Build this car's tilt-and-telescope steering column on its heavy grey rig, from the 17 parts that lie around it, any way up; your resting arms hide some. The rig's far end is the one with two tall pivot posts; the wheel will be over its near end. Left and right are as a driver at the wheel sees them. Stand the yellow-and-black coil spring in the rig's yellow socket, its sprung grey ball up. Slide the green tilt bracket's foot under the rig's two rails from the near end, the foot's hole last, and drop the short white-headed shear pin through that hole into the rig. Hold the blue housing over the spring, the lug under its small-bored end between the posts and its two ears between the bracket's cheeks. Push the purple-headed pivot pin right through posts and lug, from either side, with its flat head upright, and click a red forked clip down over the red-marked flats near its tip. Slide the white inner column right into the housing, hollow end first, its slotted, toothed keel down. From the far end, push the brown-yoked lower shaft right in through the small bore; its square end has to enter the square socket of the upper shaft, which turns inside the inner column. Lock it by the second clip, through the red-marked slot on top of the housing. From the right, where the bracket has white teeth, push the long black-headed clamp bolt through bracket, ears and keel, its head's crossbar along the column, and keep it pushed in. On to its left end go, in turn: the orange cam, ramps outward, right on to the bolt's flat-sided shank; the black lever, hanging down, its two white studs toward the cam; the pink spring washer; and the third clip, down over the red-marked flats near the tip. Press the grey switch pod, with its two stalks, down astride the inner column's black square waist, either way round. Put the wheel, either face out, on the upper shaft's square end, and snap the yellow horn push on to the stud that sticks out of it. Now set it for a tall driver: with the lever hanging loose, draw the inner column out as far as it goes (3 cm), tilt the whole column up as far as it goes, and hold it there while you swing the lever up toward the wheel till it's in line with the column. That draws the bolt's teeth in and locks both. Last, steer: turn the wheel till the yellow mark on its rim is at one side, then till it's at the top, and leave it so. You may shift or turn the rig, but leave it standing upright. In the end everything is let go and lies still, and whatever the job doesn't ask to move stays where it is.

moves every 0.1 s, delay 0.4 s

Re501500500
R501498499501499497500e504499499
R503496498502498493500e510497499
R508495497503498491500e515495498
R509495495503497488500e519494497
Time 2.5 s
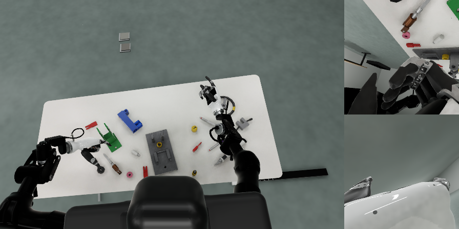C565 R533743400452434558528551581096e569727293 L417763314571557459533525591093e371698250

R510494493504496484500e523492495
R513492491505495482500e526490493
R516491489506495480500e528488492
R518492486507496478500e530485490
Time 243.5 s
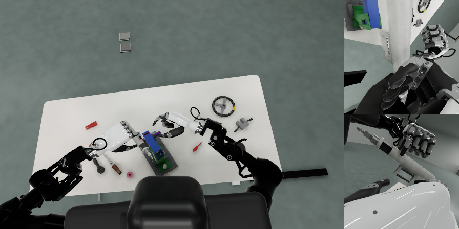C565 R480721329412495452457465583040e586726284 L466710313580560504551429548025e371688243

L508479471520509502490e501495489
L505487478514507501490e501497492
L503492487509504500490e500498496
L501497496504501500490e500499498
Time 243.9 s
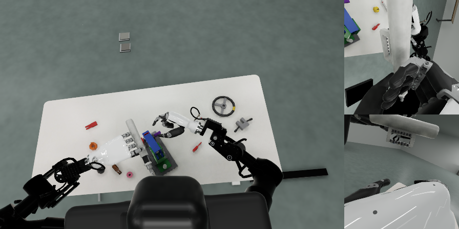C565 R480721329412495452457465583040e586726284 L471696298580558514558419506025e371684238

L500498500
L500498501
hold
hold
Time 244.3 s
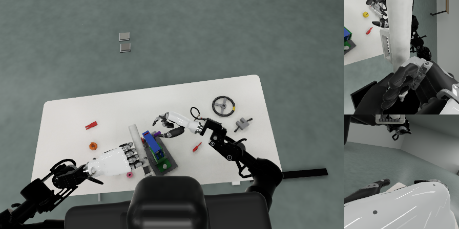C565 R480721329412495452457465583040e586726284 L472693292580557516559420491025e371683235

L500502502499500500490e500500502
L502510508495499500490e500502510
L506522514491497499490e500504520
L509536518487496499490e500508529
L513546518484496499490e501513536
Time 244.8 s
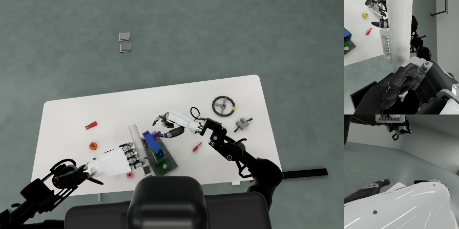C565 R480721329412495452457465583040e586726284 L472693293580557516559420491026e371683237

L516556515481496498490e503520540
L521563509480496498490e506528542
L524568501480496499490e510535541
L528567491481497498490e513541537
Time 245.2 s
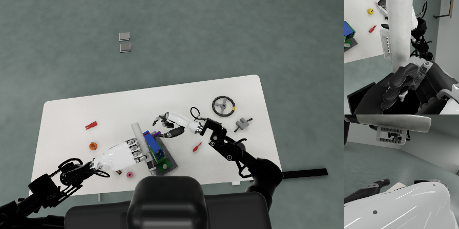C565 R480721329412495452457465583040e586726284 L475706300580559513558419509026e372686246

L530562482482497497490e516545531
L532556475484498497490e519547525
L531546470486498496490e520546518
L529536469488498496490e520543511
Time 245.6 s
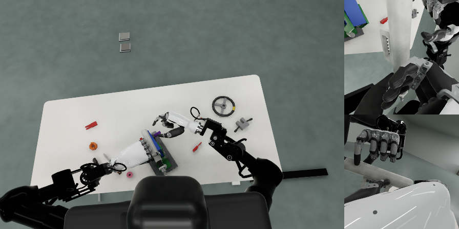C565 R480721329412495452457465583040e586726284 L483733303580560504556424534026e375698260

L526526472490499496490e518536506
L520517478493500496490e515527503
L513509485496500498490e510517501
L506502493e504507501
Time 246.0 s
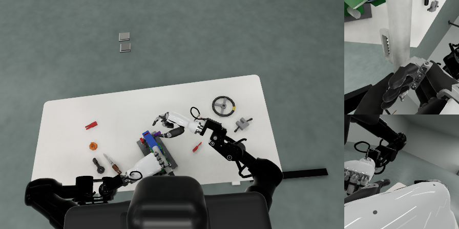C565 R480721329412495452457465583040e586726284 L493751295581558497552430549026e381713268

L503499497
L502499499
hold
hold
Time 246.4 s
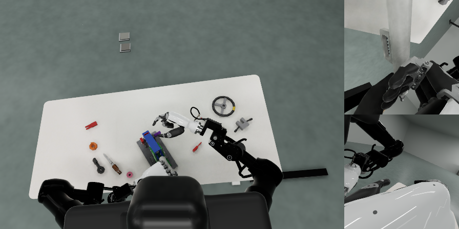C565 R480721329412495452457465583040e586726284 L499757287583555493549433556026e386723269

hold
L500500501
L499501502
L498501503e496505489
L498501503500501499490e494507486
L496505500
L496503502
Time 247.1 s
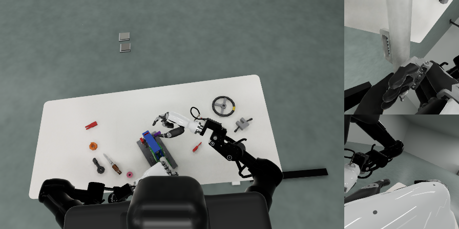C565 R480721329412495452457465583040e586726284 L499757288583555493549433556026e386723269

L497502503
L497502504e497506488
L497501504e496507487
L496506500
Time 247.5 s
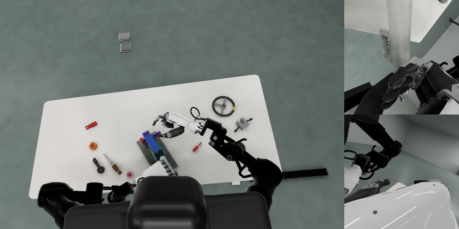C565 R480721329412495452457465583040e586726284 L499758288584554492549432555026e385725266

L497504503
L497502503
L497501504
L497501504e498503493
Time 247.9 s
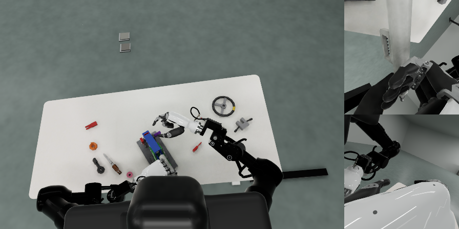C565 R480721329412495452457465583040e586726284 L498758290584554492549432555026e384726264

L498501504e498504491
L497505501
L497503502
L497502503
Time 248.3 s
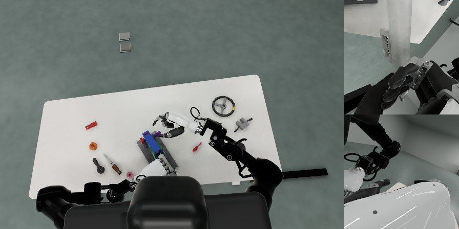C565 R480721329412495452457465583040e586726284 L497758292584554493548432555026e384726263

L497501504
L497501504
L497501503e499504492
L498501503e499505491
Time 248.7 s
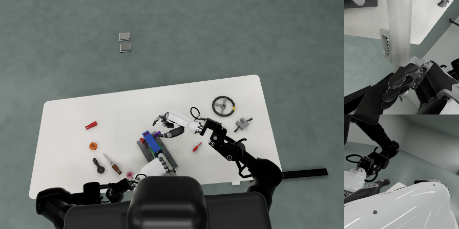C565 R480721329412495452457465583040e586726284 L496759292584554492549433556026e384727261

L497505500
L498503502
L498501502
L498500502
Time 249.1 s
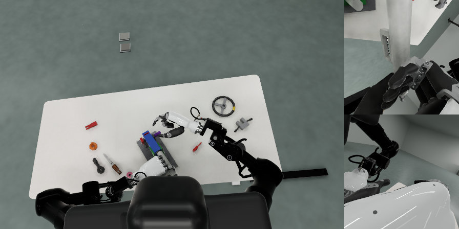C565 R480721329412495452457465583040e586726284 L496759294584554492549432555026e383727260

L498500503
L498501504e499504493
L498501503e499504492
L497504500
